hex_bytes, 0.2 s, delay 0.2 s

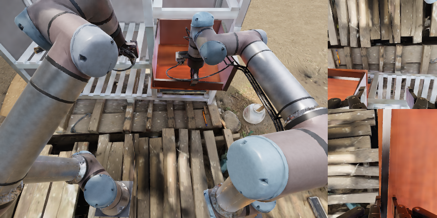R 126 615 589, 0 100 -1, 3 1 100, 20. L -163 406 498, 2 95 30, -100 1 3, 69. Camera 1076, -2 82 57, 100 3 0

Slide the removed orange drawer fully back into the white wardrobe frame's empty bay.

80296B8026E07F77FFFF08017FA803800800800362
